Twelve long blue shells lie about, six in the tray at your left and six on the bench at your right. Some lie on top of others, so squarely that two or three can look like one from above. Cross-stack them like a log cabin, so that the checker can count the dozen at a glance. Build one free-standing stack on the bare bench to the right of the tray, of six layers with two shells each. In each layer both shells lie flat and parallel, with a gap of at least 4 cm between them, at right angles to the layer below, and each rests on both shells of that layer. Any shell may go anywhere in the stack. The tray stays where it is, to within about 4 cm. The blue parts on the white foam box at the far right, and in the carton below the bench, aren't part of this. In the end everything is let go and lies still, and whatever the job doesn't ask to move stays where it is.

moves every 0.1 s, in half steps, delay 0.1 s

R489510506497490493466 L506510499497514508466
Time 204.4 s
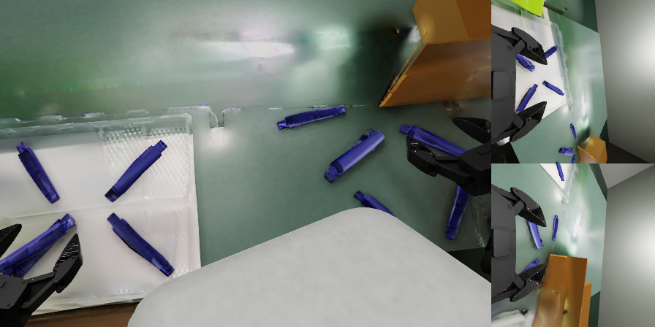C573 R583662320470559575593501537093e584651201 L420659273512558581599501484093e442622144

R478520513494480487466 L512520498494528515466
R471524516492476485470 L517528496491534519470e416446492
R471524518492476485485 L519530495491534519486e415446498
R471524518492476485500 L519532493491534519500
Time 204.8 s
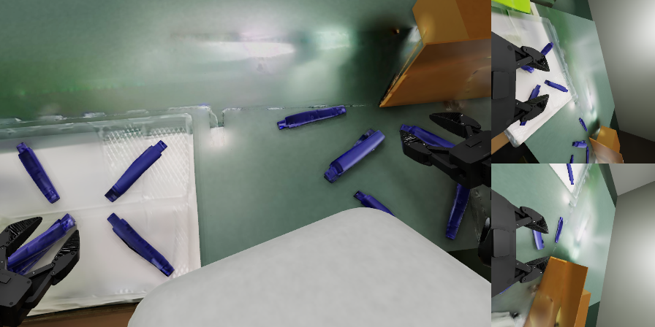C573 R579665322466565568587495548061e593649204 L422662273520562576594511466060e432616143

R473524516492476485500e562480543 L517530494492534517500
R473524516492476483500e560478547 L517528496492534517500
R475524517490478482500 L517528496491534519500
R471524518490476484500 L519528495491534519500
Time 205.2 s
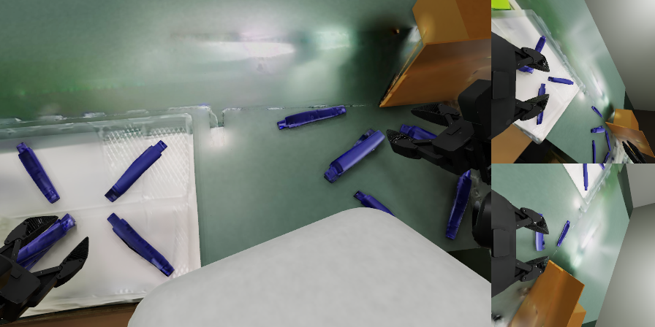C573 R574670325464573558577489562059e604645212 L425667273528569566581520445059e418609146

R471524518492476485500 L519528495493534519500
R473524518492476485500 L517528496493534519500
R471524516492476483500 L517528494491534519500
R473522518492476483500 L517526496491534519500
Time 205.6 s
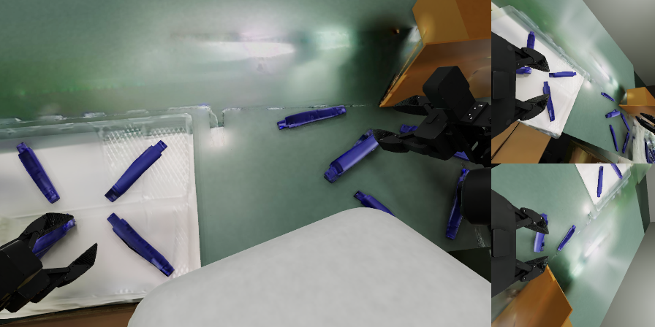C573 R569675328463580547564485575059e612641224 L429672272532577555562527426059e407604152

R471524516492476485500 L517526496492536517500
R475522519492476485500 L517526496492536517500
R473522518492476485500 L515528496491534519500
R475522521492476483500 L517528494493534519500
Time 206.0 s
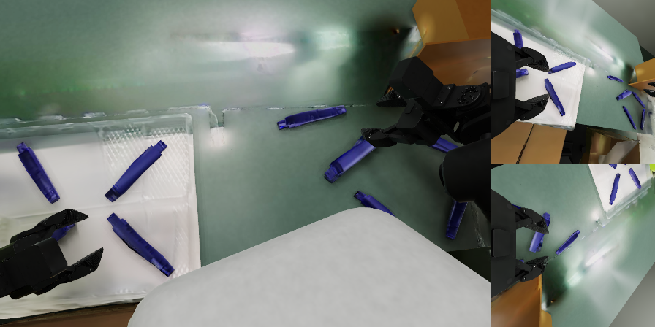C573 R563680331465586536549484586059e616635236 L432677272534584543538529412059e396600162

R475522519492476483500 L519526495493534519500
R475522519492476483500 L517526494491534519500
R475522519494476483500 L517526494491534519500
R475522521494478485500 L515528496491534519500
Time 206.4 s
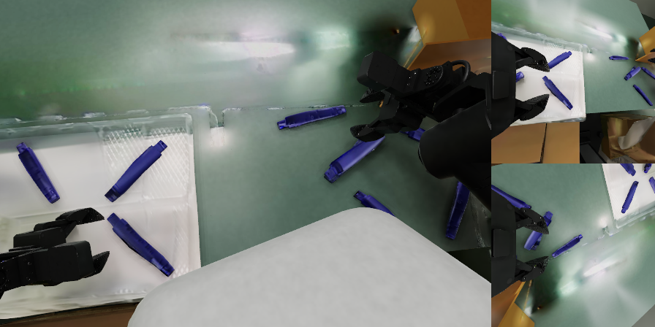C573 R558685334470592526532484593059e616631248 L435682271531590531512528405059e387596174

R475522519492478485500 L515528494491534519500
R475522521492476483500 L513528496493534519500
R473522520492476483500 L515528494491534519500
R473522518492478485500 L515528494491534519500
